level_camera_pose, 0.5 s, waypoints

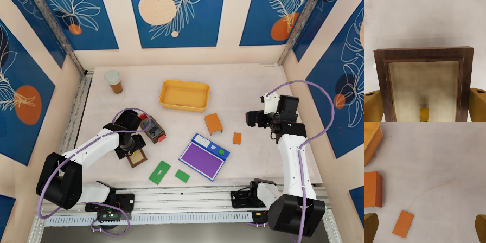R 312 759 473, -8 71 70, 99 1 11, 90. L -243 908 388, -3 98 18, 86 -7 50, 76. Camera 961, -2 86 51, 100 2 0
R578690368492571570599501511090 L439727347497598518586493550076

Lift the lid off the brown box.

L437730345492599514586500550070
